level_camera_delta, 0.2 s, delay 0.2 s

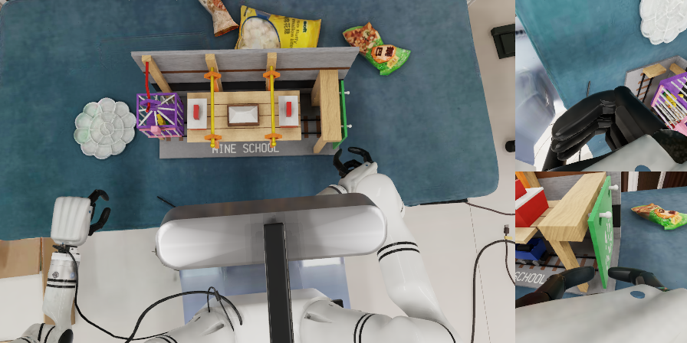R 218 1008 209, -24 46 85, 97 13 21, 16, tips 2 102 114, -13 119 145, -18 70 92, -34 75 80, -51 77 69. L -360 985 71, 47 81 35, 0 -40 92, 17, tips -2 100 115, 17 118 144, 20 69 88, 37 74 78, 53 78 69. Camera 1127, 0 99 15, 100 0 0

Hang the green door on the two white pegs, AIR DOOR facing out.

R507498497500499499507t500500500i500499500 L500500500500500500505t500500500i500499500
